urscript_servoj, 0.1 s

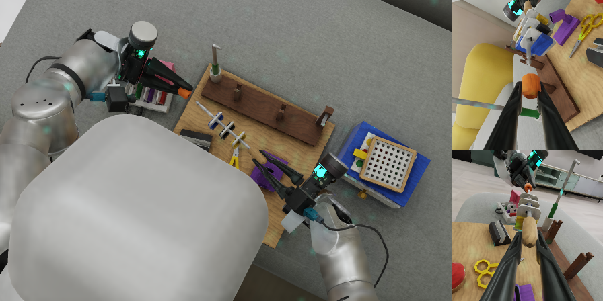R joints -38 -33 63 24 9 24 -46, 255 -43 117, 22 98 -1, 94 -21 28, 13. L joints -54 31 -64 63 24 5 -83, 291 130 116, 9 -98 -18, -50 11 -86, 15. Camera 114 -53 1007, 14 8 -99, 49 -87 0
servoj([-0.6561, -0.5835, 1.0966, 0.4231, 0.1496, 0.4200, -0.7949]) # right
rq_move(174) # right
servoj([-0.9449, 0.5480, -1.1133, 1.0985, 0.4219, 0.0927, -1.4474]) # left
rq_move(160) # left

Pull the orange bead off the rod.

rq_move(255) # right
servoj([-0.9457, 0.5463, -1.1133, 1.1019, 0.4219, 0.0933, -1.4490]) # left
rq_move(255) # left
